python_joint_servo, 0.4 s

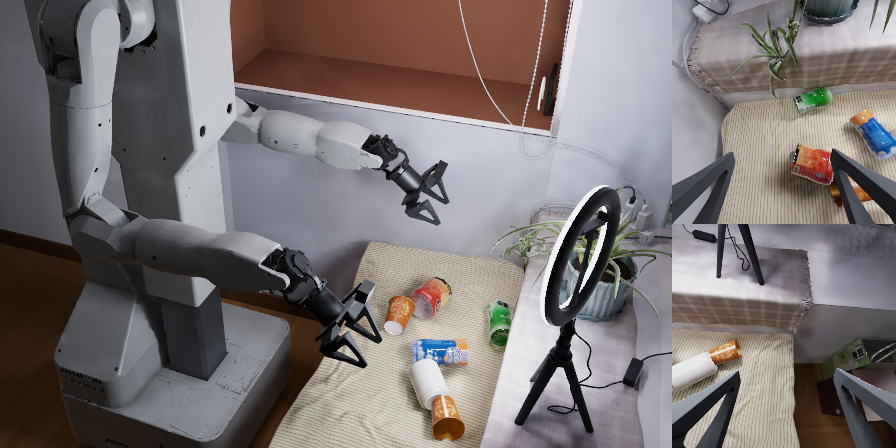R joints 5 -9 -1 98 0 -39 0, 605 -295 327, 81 -8 -59, 1 -99 15, 89. L joints -6 9 -1 -95 5 41 -3, 589 285 285, 75 6 -66, 0 -100 -9, 89. Torso joints -302. Base. Camera 933 -1278 1323, -31 77 -56, 93 37 0
right.servo_j([0.093, -0.150, -0.014, 1.711, 0.009, -0.681, 0.008])
right.gripper.move(0.089)
left.servo_j([-0.102, 0.165, -0.018, -1.660, 0.093, 0.707, -0.044])
left.gripper.move(0.089)
torso.move(-0.302)
base.move(0.000, 0.000, 0.000)

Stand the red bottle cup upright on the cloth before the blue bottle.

right.gripper.move(0.090)
left.servo_j([-0.064, 0.184, -0.047, -1.593, 0.334, 0.666, -0.155])
